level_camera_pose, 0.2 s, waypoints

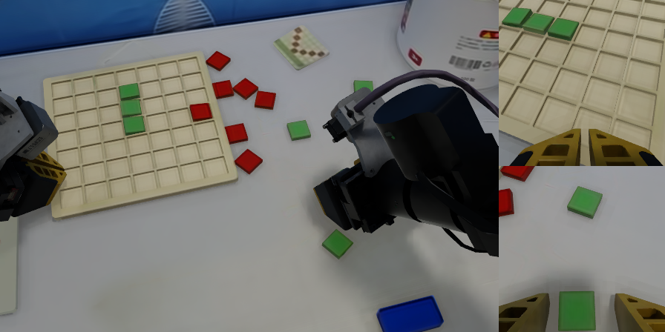R 110 533 333, -41 71 57, 81 -1 59, 44. L -220 527 334, 63 63 45, 56 3 -83, 4. Camera 546, 0 84 55, 100 0 0
R528633333459571557581499559044 L445632333563563545556503417004

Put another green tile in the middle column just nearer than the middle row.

R528634333459572556580500560040 L445635331562566542557499418004
